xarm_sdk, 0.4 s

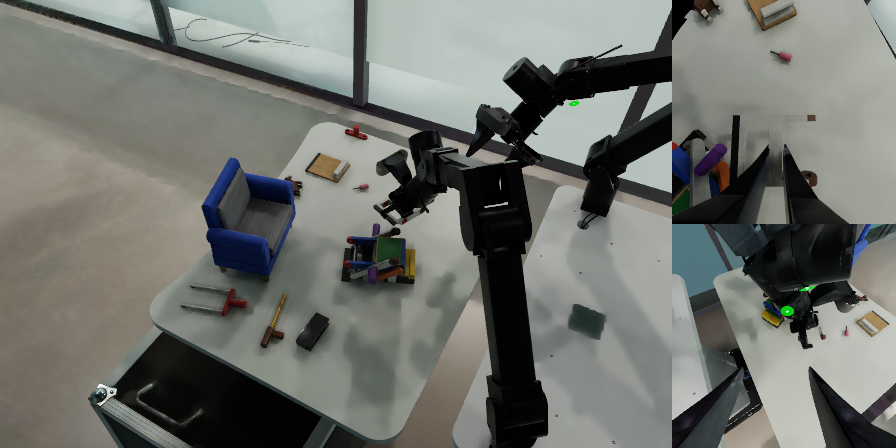R 233 -178 188, 40 65 -65, 85 -52 -1, 74. L 366 -100 64, 42 -22 -88, -44 -90 1, 14. Camera 58 757 1024, 32 -58 -75, -88 -48 0
right.set_servo_cartesian([232.9, -177.6, 188.2, -179.5, -49.8, 58.2])
right.set_gripper_position(669)
left.set_servo_cartesian([365.7, -99.9, 64.5, 179.4, -28.2, -25.8])
left.set_gripper_position(125)

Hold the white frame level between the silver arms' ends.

right.set_servo_cartesian([232.8, -177.5, 188.0, -179.5, -49.8, 58.1])
left.set_servo_cartesian([380.7, -115.1, 46.1, 179.5, -30.3, -28.9])
left.set_gripper_position(0)
